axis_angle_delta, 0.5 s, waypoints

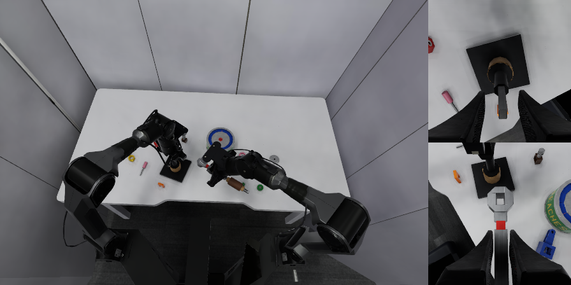R 237 -25 174, 27 46 -84, 85 -53 -2, 14. L 307 132 125, 0 0 -100, -55 -84 0, 33. Camera -89 -22 936, 50 -1 -87, 2 -100 2

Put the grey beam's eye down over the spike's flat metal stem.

right gripper: 0.0
left position: 0.0 0.0 -0.1; rotation: -0.03 0.49 0.87 1.2; gripper: 2.4
